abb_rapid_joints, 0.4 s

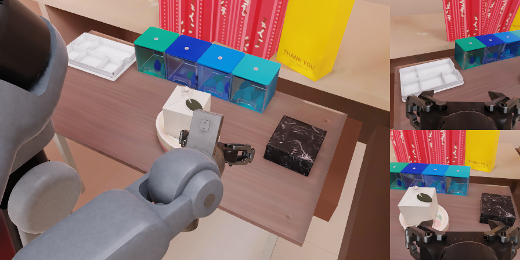R joints -117 72 69 135 26 -29 -31, 301 -321 224, 79 24 -57, 28 -96 -3, 103. L joints 109 -80 -73 -135 -14 34 45, 300 320 219, 78 -25 -57, -28 -96 3, 103. Camera -146 -555 782, 57 39 -73, 56 -83 0
T_ROB_R: MoveAbsJ [-116.6,71.5,68.9,135.5,25.7,-28.8,-31.3], vmax, fine, tool0;
T_ROB_R: g_MoveTo 103.2;
T_ROB_L: MoveAbsJ [109.1,-80.4,-72.7,-135.4,-14.5,34.0,45.4], vmax, fine, tool0;
T_ROB_L: g_MoveTo 103.2;

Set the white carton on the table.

T_ROB_R: MoveAbsJ [-116.4,65.9,67.3,131.7,20.2,-19.1,-35.2], vmax, fine, tool0;
T_ROB_R: g_MoveTo 51.9;
T_ROB_L: MoveAbsJ [112.5,-78.9,-64.0,-136.9,-9.2,23.6,40.9], vmax, fine, tool0;
T_ROB_L: g_MoveTo 52.0;
